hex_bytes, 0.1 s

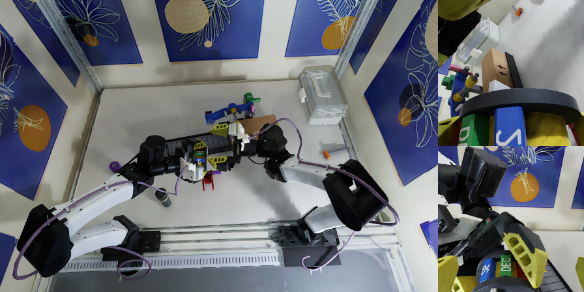R -43 673 423, -100 -6 6, 6 -7 100, 92. L -76 746 417, 84 40 37, -4 73 -68, 83. Camera 941, -3 85 53, 100 3 0

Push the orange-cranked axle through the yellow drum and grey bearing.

80781C78E72B7F485D41580881B8767C38027A8387
